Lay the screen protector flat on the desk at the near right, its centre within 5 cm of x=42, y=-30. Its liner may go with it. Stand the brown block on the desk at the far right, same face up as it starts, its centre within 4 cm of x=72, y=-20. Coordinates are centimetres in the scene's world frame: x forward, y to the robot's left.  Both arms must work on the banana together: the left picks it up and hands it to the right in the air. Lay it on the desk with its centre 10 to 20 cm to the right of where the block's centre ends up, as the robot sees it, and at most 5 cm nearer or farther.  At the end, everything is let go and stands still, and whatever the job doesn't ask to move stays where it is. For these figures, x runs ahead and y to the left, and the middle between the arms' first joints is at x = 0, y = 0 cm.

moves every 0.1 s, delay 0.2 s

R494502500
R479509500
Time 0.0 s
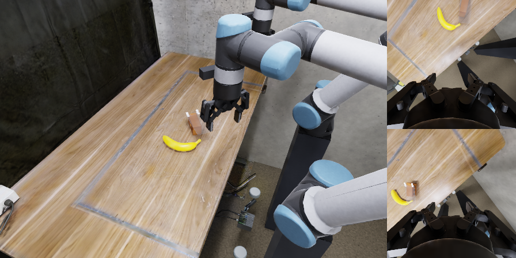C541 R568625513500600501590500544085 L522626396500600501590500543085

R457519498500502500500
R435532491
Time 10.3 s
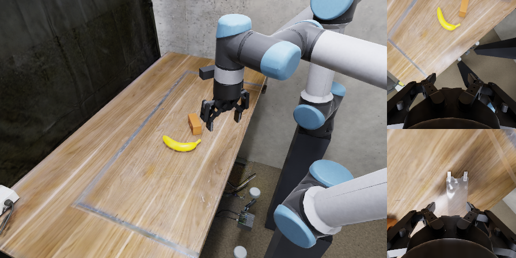C541 R542688527500600500594500534085 L522626396500600501590500543085

R432489432500504499500
R436490424500504499500
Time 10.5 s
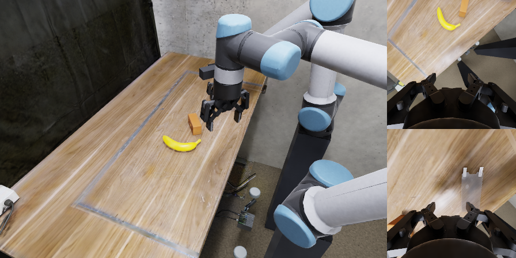C541 R530686519499600500595501532085 L522626396500600501590500543085

R444491422500504500500
R455493426500503500500
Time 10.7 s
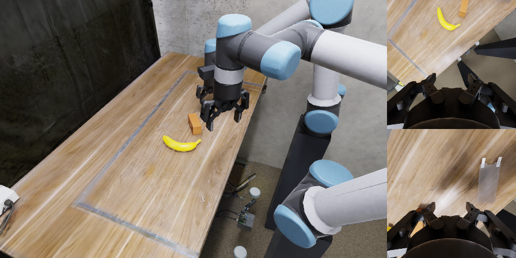C541 R518684507500600500596500530085 L522626396500600501590500543085

R468495439
R482498461499502499500
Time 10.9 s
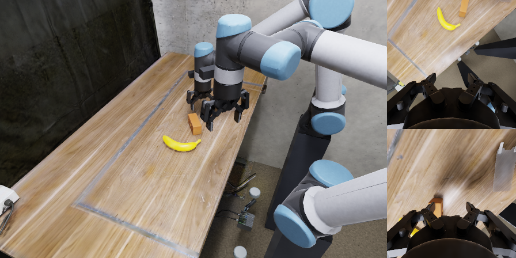C541 R508682492500600500596500527085 L522626396500600501590500543085

R493501482
R499502496
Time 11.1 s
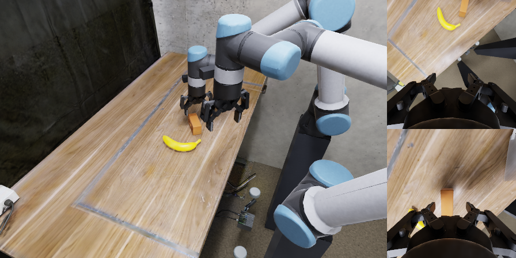C541 R502680482500600500596500526085 L522626396500600501590500543085

R500502499
R500502500
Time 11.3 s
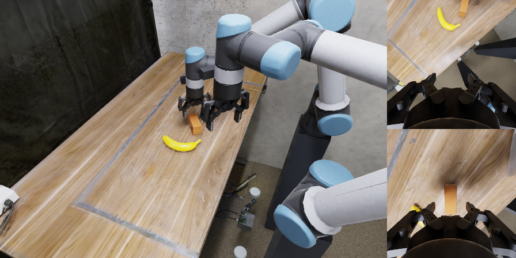C541 R501680479500600500597500525085 L522626396500600501590500543085

R500502500
R500502500
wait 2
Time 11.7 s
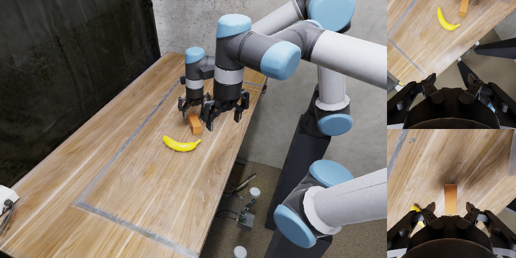C541 R501680479500600500597500525085 L522626396500600501590500543085

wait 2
R501506499500499500492
R501512498500498500492
R501516497500498500492
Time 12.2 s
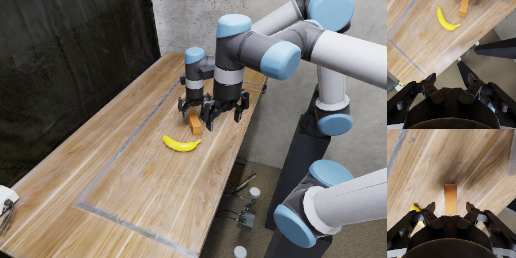C541 R501681479500600500597500525085 L522626396500600501590500543085

R500511497
R501511498500500500487
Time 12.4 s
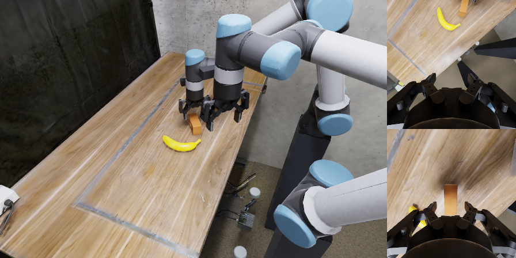C541 R501683479500600500596500526077 L522626396500600501590500543085

R501511499500500500487
R501513500500500500488
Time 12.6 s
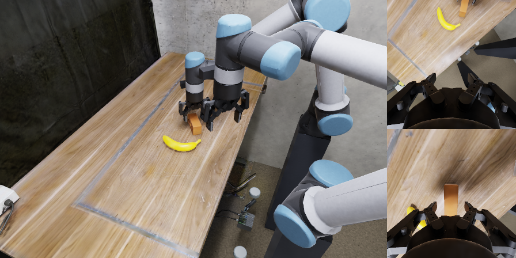C541 R501685479500600500596500527076 L522626396500600501590500543085

R501511500
R501509499
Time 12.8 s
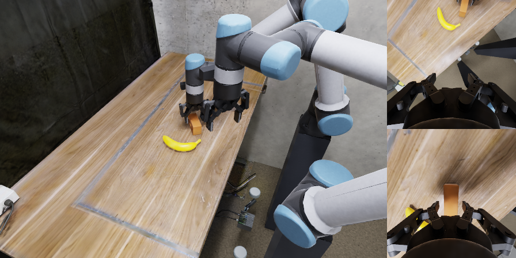C541 R501687478500600500596500527064 L522626396500600501590500543085

R502508499
R502506500500500500460
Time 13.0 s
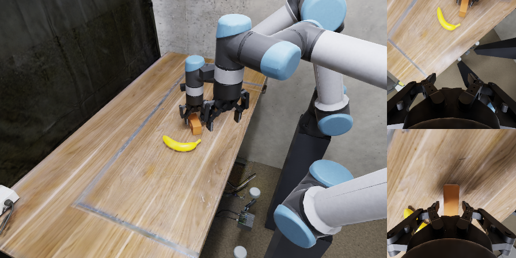C541 R501689478500600500596500527064 L522626396500600501590500543085

R502505500500500500460
R501502500500500500460
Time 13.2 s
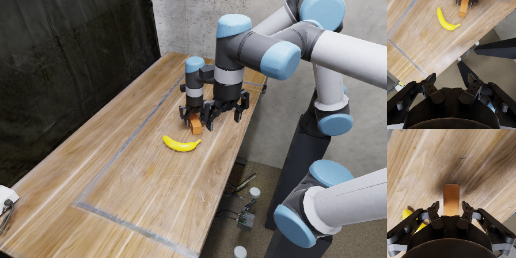C541 R501690478500600500596500527063 L522626396500600501590500543085

R501502500500500500474
R501501500500500500485
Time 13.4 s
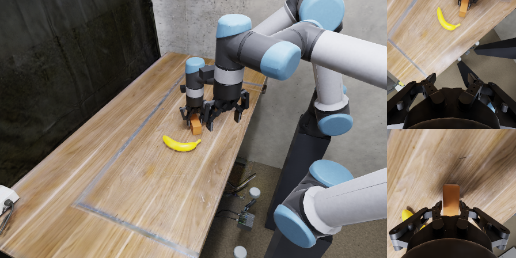C541 R501690478500600500596500527042 L522626396500600501590500543085

R501501500500500500486
R501501500500500499486
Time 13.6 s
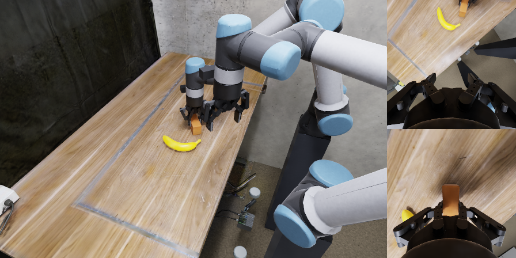C541 R501691478500600500596500527035 L522626396500600501590500543085

R501501500500500499486
R501495500
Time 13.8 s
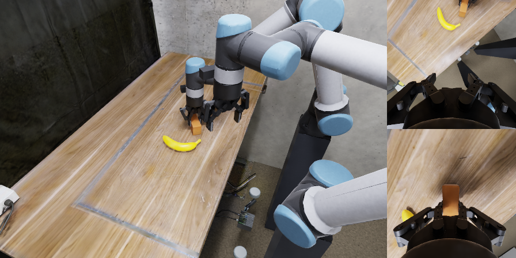C541 R501691478500600500596500527035 L522626396500600501590500543085

R501489500
R501484500
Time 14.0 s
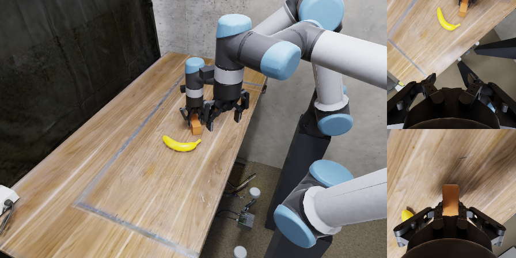C541 R501690478500600500596500527035 L522626396500600501590500543085

R500482500
R499486500
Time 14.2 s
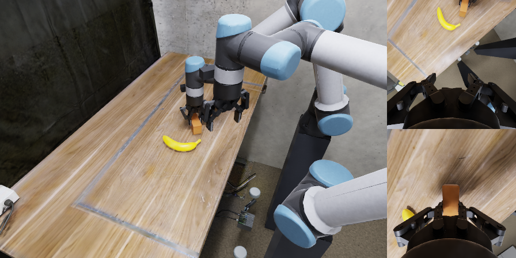C541 R501689478501600500596499527035 L522626396500600501590500543085

R499491500
R499495500
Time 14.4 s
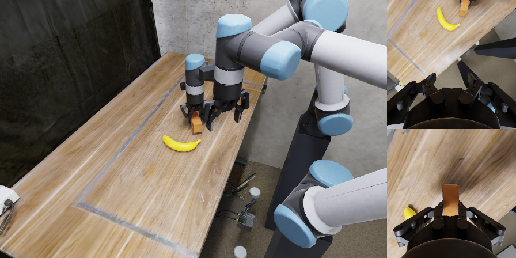C541 R501686478501600499596499527035 L522626396500600501590500543085

R499496500
R499496500
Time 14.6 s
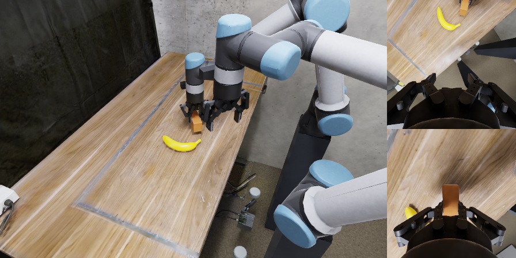C541 R501686478501600499596499527035 L522626396500600501590500543085

R499496500
R499497500
hold
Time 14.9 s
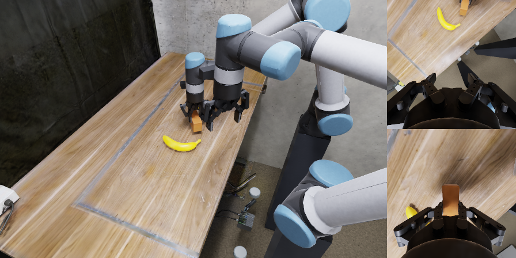C541 R501685478501600500596499527034 L522626396500600501590500543085

hold
hold
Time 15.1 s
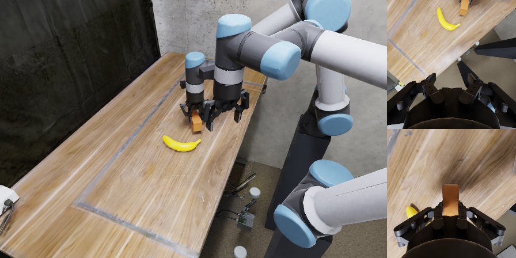C541 R501685478501600500596500527034 L522626396500600501590500543085

R494499507
R479498526
R460498552
R447499577
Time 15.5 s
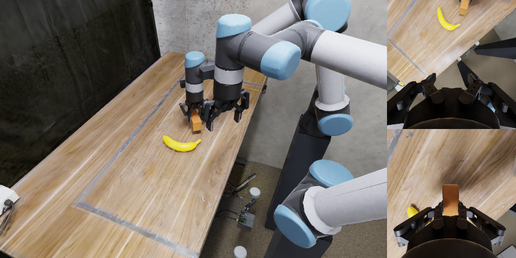C541 R500684480500600500596500527034 L522626396500600501590500543085

R444500595
R448502604
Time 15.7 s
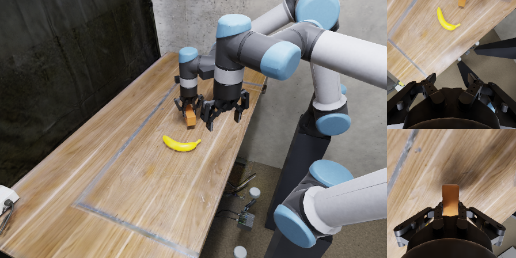C541 R492683490500600500596500527034 L522626396500600501590500543085

R459504601
R471506586
